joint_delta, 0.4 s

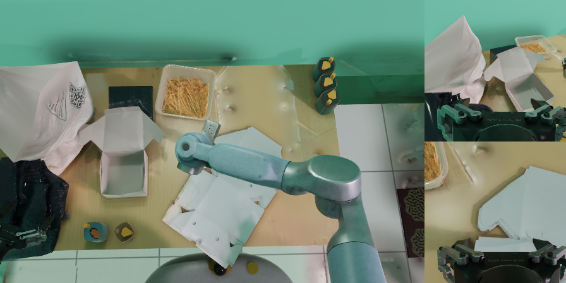R joints -2 84 -65 66 136 6 79, 481 -15 7, 19 -24 -95, -44 -89 14, 104. L joints 106 -63 -85 -114 -22 25 57, 295 462 252, 75 -28 -60, -36 -93 -2, 104. Camera 163 18 1208, 29 -1 -96, -2 -100 0

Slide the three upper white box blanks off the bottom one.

R505501507482506499505500
